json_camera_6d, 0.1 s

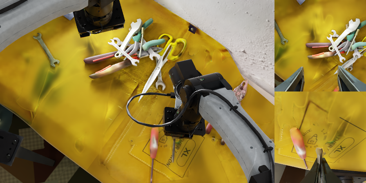R 102 115 803, -16 49 85, 99 12 12, 5. L -93 -155 718, -12 12 99, 95 -26 15, 52. Camera 845, 14 -27 -95
{"right": {"position": [0.102, 0.115, 0.803], "rotation": [0.039, -0.861, 0.506, 0.986, 0.116, 0.121], "gripper": 0.005}, "left": {"position": [-0.093, -0.155, 0.718], "rotation": [-0.271, -0.959, 0.080, 0.955, -0.257, 0.149], "gripper": 0.052}}

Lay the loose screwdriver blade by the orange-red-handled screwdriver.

{"right": {"position": [0.095, 0.121, 0.835], "rotation": [0.053, -0.862, 0.504, 0.983, 0.134, 0.125], "gripper": 0.000}, "left": {"position": [-0.053, -0.139, 0.758], "rotation": [-0.543, -0.830, 0.129, 0.829, -0.506, 0.238], "gripper": 0.038}}
